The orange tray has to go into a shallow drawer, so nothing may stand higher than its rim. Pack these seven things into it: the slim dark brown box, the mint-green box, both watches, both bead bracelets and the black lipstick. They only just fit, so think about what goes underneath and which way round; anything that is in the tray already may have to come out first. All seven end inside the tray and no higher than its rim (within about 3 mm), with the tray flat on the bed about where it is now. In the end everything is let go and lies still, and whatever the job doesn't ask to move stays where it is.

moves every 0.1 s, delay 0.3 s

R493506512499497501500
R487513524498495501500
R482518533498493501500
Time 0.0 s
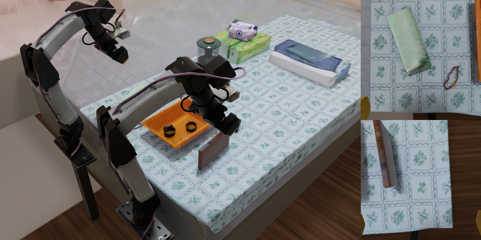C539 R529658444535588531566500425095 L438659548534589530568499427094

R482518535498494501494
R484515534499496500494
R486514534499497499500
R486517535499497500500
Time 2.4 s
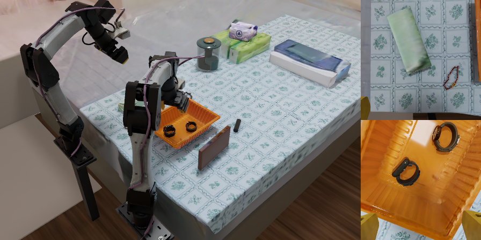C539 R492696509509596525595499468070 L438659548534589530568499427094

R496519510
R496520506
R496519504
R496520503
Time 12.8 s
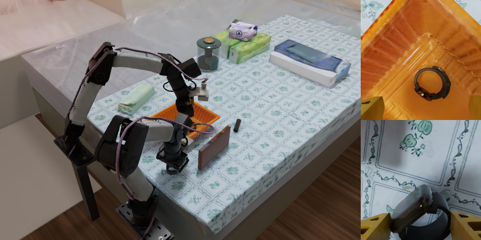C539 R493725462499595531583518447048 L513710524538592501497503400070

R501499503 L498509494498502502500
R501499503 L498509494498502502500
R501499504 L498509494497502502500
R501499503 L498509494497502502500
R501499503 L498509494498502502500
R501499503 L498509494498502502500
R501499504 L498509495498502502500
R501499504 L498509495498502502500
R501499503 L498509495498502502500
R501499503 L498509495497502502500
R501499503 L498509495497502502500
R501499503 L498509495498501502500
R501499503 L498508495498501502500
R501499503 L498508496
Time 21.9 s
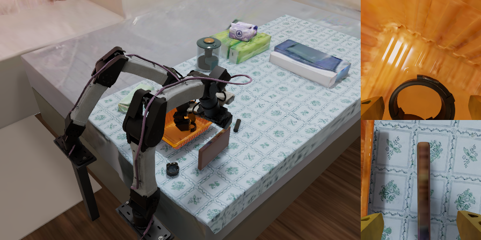C539 R534691483527591533578500437062 L512727521535593488469499405070

L500499502500500500460
L500499501501500500460
L501499500501500500460
hold
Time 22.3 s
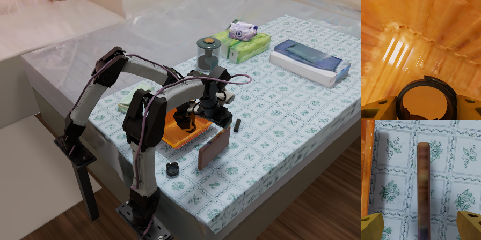C539 R534690483527590533578500437062 L512727521535593488469499405046

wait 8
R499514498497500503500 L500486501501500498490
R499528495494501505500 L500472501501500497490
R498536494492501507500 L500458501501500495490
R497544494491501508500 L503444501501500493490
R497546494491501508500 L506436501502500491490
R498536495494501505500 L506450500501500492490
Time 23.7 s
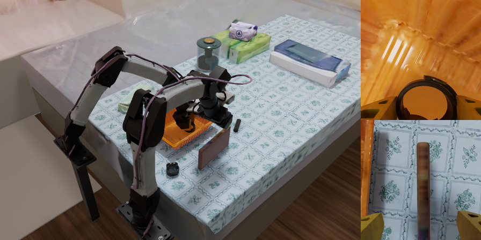C539 R534692483526591532577500437062 L511725521533594489469499405046

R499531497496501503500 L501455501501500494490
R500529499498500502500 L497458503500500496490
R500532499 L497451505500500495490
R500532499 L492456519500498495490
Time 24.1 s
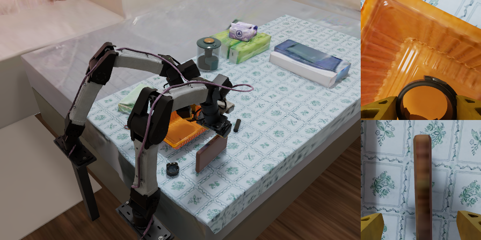C539 R533701481521594526577500436062 L513710522540591491469504405046

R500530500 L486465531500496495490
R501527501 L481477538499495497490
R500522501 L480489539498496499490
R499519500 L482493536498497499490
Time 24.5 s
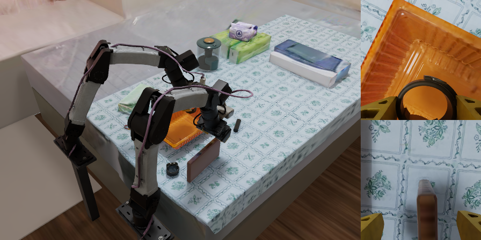C539 R533706481521595525577500436062 L511700527542590493472506404046

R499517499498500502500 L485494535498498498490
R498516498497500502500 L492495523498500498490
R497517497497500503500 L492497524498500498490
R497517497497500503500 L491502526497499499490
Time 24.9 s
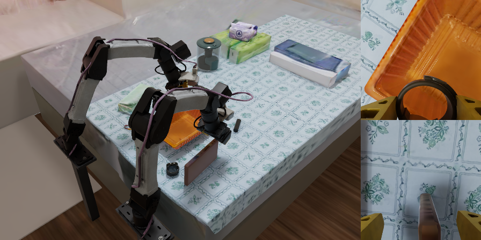C539 R534708482522594526577500436062 L503699541540591496480505402046

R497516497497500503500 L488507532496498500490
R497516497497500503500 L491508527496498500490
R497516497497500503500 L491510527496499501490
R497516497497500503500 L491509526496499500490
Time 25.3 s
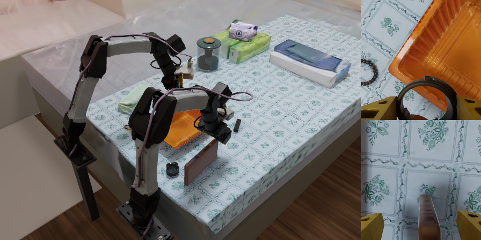C539 R534708482522594526576500436062 L499698550541591498484505401046

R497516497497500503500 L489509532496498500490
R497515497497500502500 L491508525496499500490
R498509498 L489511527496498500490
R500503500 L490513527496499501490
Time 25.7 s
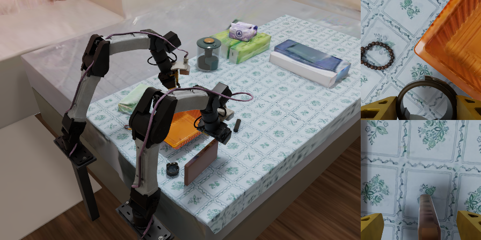C539 R534710482521595525576500436062 L494700560539592499489504401046

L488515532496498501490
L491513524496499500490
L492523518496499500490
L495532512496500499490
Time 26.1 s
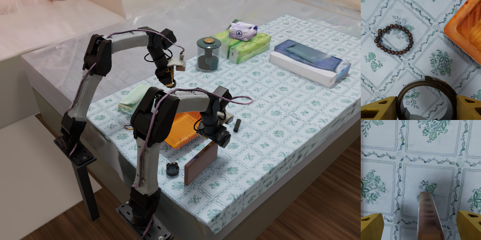C539 R533712481519595523576500435062 L490702571537593501493503400046

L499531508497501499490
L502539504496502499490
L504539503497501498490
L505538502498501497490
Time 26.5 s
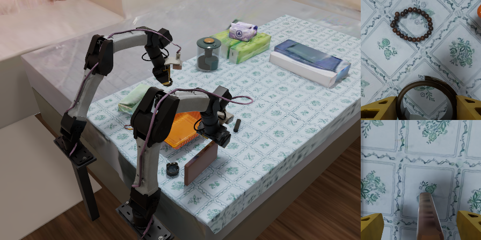C539 R533712481520595523576500435062 L486707576535594501496502400046

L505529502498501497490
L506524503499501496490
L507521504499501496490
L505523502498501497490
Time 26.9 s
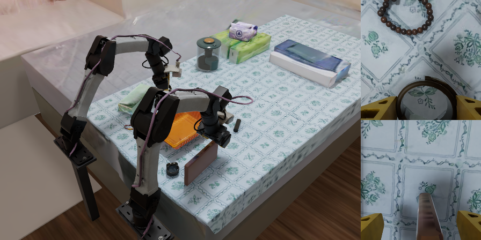C539 R534712481520595523576500435062 L485717576534594499496501400046

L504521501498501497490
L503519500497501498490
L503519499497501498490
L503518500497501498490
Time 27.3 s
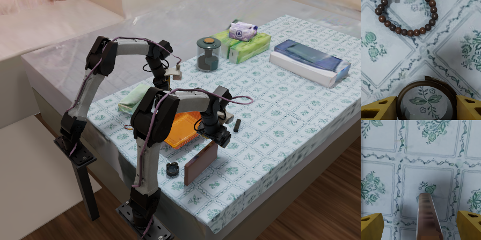C539 R534712481520595523576500435062 L486720577535594501496502400046

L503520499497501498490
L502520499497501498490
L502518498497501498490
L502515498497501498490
